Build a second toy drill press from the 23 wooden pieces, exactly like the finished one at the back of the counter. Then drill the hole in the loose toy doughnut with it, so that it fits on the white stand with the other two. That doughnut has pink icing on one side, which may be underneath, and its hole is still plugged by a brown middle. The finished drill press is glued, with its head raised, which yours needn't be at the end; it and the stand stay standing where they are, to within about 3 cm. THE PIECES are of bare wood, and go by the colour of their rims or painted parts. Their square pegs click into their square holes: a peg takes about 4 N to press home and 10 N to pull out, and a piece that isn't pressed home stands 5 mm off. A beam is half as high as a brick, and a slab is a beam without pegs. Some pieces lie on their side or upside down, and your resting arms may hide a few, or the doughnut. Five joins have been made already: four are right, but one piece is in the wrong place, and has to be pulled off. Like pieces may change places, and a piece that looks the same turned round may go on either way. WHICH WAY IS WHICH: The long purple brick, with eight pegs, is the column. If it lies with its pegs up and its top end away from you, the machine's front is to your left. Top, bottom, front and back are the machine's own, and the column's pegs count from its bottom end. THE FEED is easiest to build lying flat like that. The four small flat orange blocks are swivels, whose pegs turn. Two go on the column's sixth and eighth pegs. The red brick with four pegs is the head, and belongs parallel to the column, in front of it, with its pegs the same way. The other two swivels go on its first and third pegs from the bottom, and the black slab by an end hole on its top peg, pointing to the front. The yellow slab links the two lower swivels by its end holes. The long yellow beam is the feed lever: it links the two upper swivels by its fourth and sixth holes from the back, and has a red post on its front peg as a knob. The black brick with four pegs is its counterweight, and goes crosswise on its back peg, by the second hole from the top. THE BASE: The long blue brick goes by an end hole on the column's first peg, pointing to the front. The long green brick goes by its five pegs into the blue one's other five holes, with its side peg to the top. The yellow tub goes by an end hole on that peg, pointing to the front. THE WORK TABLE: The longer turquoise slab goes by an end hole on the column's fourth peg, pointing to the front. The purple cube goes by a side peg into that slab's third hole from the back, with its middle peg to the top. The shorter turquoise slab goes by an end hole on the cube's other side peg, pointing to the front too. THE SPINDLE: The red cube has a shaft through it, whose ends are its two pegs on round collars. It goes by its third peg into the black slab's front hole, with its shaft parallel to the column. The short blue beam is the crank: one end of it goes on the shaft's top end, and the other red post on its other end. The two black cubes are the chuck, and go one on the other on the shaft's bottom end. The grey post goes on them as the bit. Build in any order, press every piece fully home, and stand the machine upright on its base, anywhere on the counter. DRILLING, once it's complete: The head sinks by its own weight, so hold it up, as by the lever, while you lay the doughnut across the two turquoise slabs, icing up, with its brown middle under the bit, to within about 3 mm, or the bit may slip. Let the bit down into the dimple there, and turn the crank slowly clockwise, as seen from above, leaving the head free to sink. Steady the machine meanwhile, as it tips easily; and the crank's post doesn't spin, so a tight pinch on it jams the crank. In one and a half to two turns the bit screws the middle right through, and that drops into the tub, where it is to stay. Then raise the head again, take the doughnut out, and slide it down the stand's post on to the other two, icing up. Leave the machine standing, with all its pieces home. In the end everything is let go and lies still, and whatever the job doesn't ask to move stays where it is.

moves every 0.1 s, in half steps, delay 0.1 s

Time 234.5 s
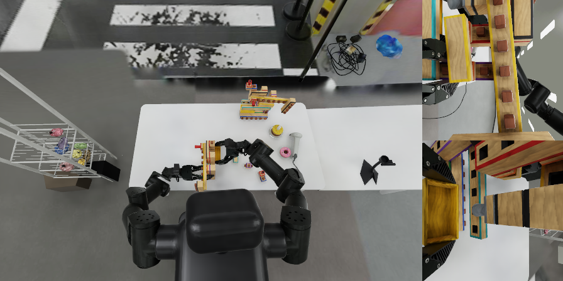C569 R495820346419558499499501600095e581737281 L500799314600500504504501400031e418744261

R486500499500496500490
R487500500
R486498501
R484498500
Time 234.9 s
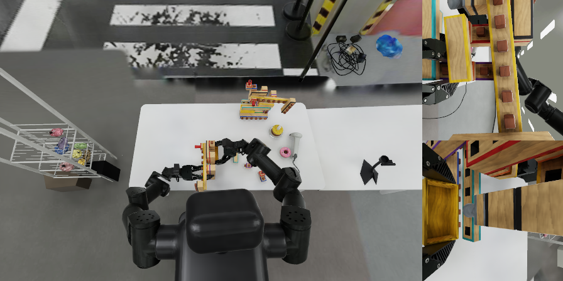C569 R492820345419558497497501600095e579737282 L500799314600500504504501400031e418744261

R484500500
R487500500
R494500501
hold
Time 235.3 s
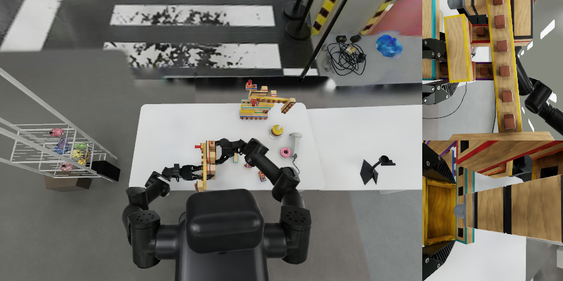C569 R489819345419558497497501600095e577737282 L500799314600500504504501400031e418744261

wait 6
R500504500
R500508500501502498490
R498508499
R498506496
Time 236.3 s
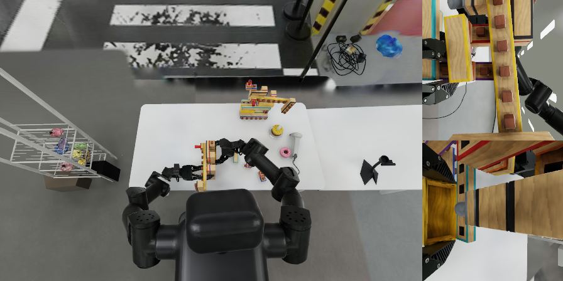C569 R489820346419559498498500600095e577737282 L500799314600500504504501400031e418744261

R503506497
R500504497
R500504497
R500504497
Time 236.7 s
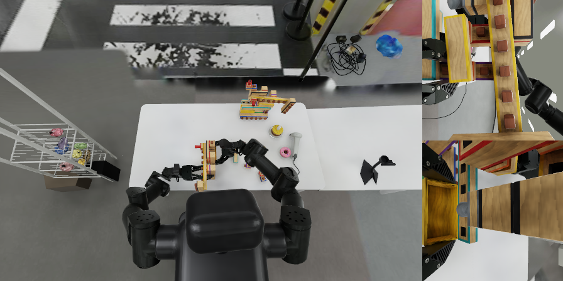C569 R489821346419559498498500600095e576737282 L500799315600500504504501400031e418744261

R500504497
R501506498
R501506498
R501508498
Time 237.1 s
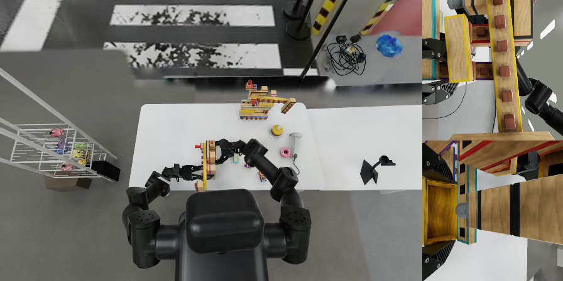C569 R489821346419559498497500600095e576737282 L500799315600500504504501400031e418744261

R500500500 L498504499
L500504497
L500504497
hold
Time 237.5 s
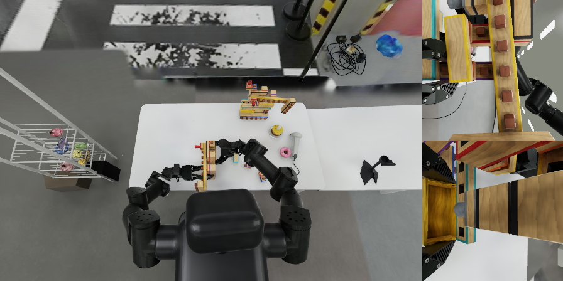C569 R488821346419559498498500600095e575737282 L500799315600500504504501400031e418744261

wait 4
R501506498
R503510497
R505512497
R500500500
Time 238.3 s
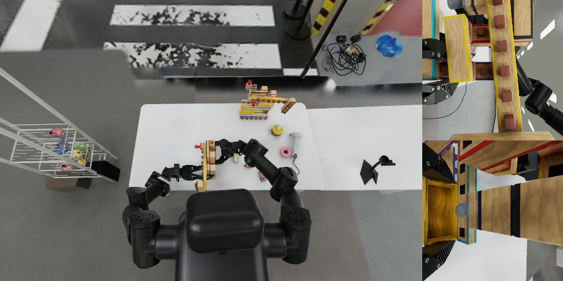C569 R489821346419558498497500600095e575737282 L500799315600500504504501400031e418744261

R500500500500500500490
hold
hold
hold
